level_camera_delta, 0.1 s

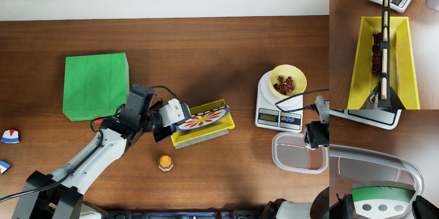R 432 789 198, 0 100 -1, 100 0 5, 53. L 38 777 257, 75 62 23, 29 1 -96, 9. Camera 906, -1 94 35, 100 1 0

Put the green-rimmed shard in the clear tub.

R468507471500516500494 L500500500500500500491
